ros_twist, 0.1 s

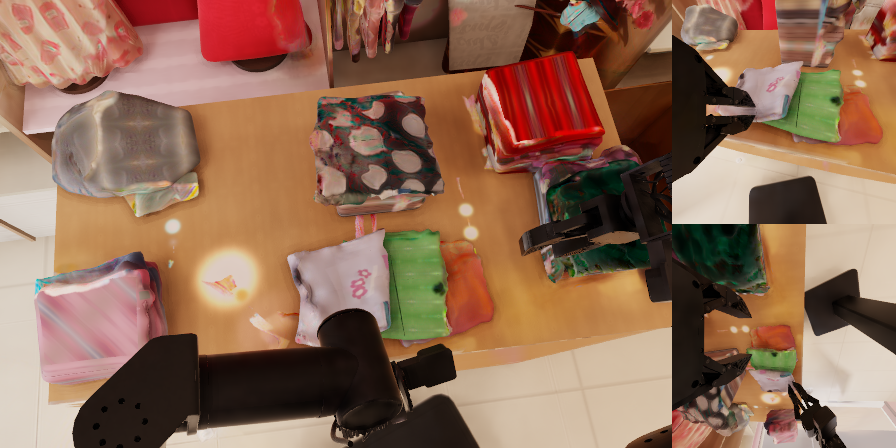R 302 -369 167, 17 45 -87, 33 81 49, 69. L 332 -41 60, 49 -10 -87, -85 18 -50, 15. Camera 232 10 1004, 29 -12 -95, -46 -89 -2

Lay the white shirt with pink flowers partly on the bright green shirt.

right_twist: {linear: {x: 0.000, y: 0.000, z: 0.000}, angular: {x: 0.00, y: 0.00, z: 0.00}}
right_gripper: {position: 0.070}
left_twist: {linear: {x: 0.005, y: -0.003, z: 0.010}, angular: {x: -0.02, y: 0.01, z: -0.03}}
left_gripper: {position: 0.033}
